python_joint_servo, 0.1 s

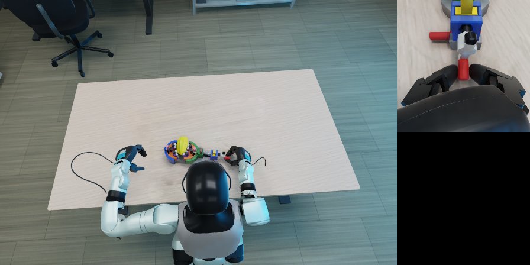R joints -22 -5 -9 18 -45 10 10, 314 -118 22, 12 71 -69, 99 -16 1, 14, tips -10 72 124, -9 93 122, -47 42 55. L joints 3 77 16 -12 -8 16 -22, 261 272 174, -3 -49 -87, 100 -7 0, 48, tips 13 51 127, 14 108 132, 46 40 54. Camera -112 27 1105, 47 -1 -88, -5 -100 -2
right.servo_j([-0.382, -0.086, -0.163, 0.322, -0.790, 0.180, 0.182])
right.gripper.move(0.014)
right.move_thumb(-0.010, 0.072, 0.124)
right.move_index(-0.009, 0.093, 0.122)
right.move_middle(-0.047, 0.042, 0.055)
left.servo_j([0.049, 1.349, 0.271, -0.205, -0.140, 0.281, -0.386])
left.gripper.move(0.048)
left.move_thumb(0.013, 0.051, 0.127)
left.move_index(0.014, 0.108, 0.132)
left.move_middle(0.046, 0.040, 0.054)

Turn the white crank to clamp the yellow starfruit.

right.servo_j([-0.381, -0.082, -0.151, 0.299, -0.810, 0.211, 0.195])
right.gripper.move(0.000)
left.gripper.move(0.053)
left.move_thumb(0.013, 0.052, 0.127)
